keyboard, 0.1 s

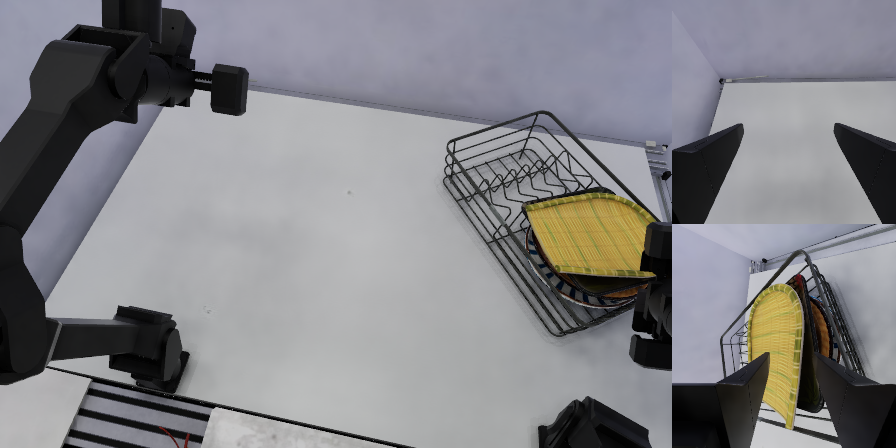R 436 541 266, 30 65 70, 3 72 -69, 40. L -199 426 527, 15 64 75, 98 1 -20, 86. Camera 709, 0 84 55, 100 -1 0

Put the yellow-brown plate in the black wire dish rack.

R> d7 r5 s2 e2
